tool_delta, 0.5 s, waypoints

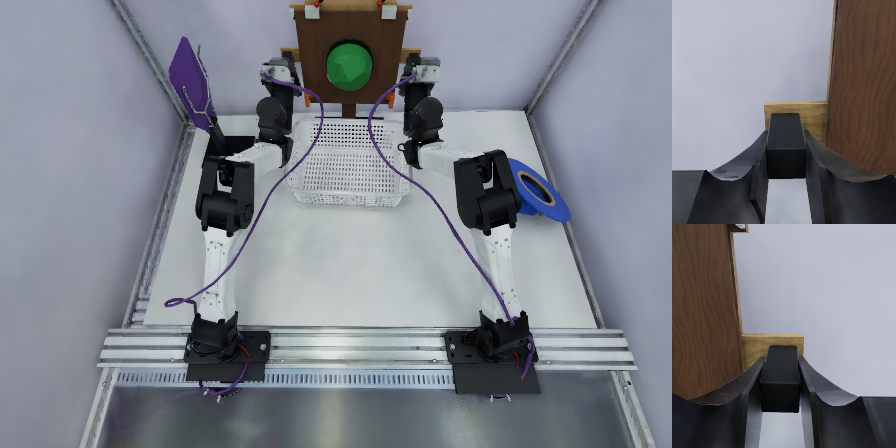R 178 569 769, 4 -47 88, 100 0 -4, 24. L -150 570 786, 5 -47 88, 100 2 -5, 24. Camera 842, -3 88 47, 100 4 0

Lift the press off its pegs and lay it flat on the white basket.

R519495471502502498476 L513493467503502499476
